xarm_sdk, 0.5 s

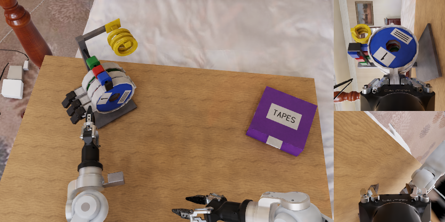R 350 -49 197, 10 84 -53, -66 45 60, 69. L 582 264 206, 96 27 1, 1 -1 -100, 20. Camera 154 -41 1076, 47 8 -88, 16 -99 0
right.set_servo_cartesian([350.3, -49.1, 196.8, 131.4, 37.1, -158.9])
right.set_gripper_position(584)
left.set_servo_cartesian([582.5, 263.5, 206.1, -89.7, -0.4, -74.6])
left.set_gripper_position(166)

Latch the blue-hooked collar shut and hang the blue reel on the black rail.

right.set_servo_cartesian([350.2, -49.1, 196.8, 131.4, 37.1, -158.8])
right.set_gripper_position(588)
left.set_servo_cartesian([581.4, 263.6, 200.5, -90.0, -0.4, -74.7])
left.set_gripper_position(0)
